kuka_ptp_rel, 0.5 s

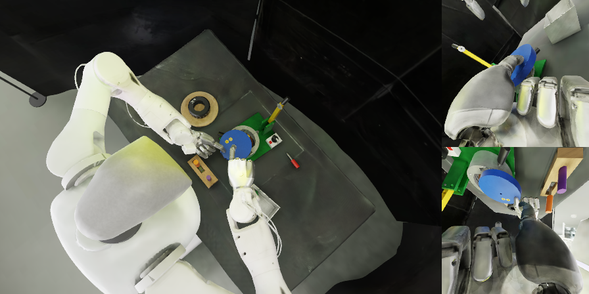R joints 89 -66 -21 127 -125 -13 -18, 369 -45 194, 37 40 -84, -71 -46 -53, 66, tips -59 -58 201, -56 -136 201, -27 -77 97, -7 -79 92, 11 -87 82. L joints 94 -44 -45 111 47 -12 11, 372 19 99, 26 -97 0, 1 0 -100, 18, tips -45 80 193, -46 106 193, -27 78 99, -5 80 94, 13 85 84. Camera 222 -158 1119, 14 19 -97, 75 -66 -2

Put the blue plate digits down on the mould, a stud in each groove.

R: GRIP(68.6)
L: PTP_REL {A1 -0.03, A2 -0.38, A3 -0.15, A4 0.54, A5 0.05, A6 -0.23, A7 0.50}
L: GRIP(29.7)
L: SET_thumb({thumb_x -1.7, thumb_y -3.2, thumb_z 1.3})
L: SET_index({index_x -0.9, index_y 2.6, index_z 1.0})
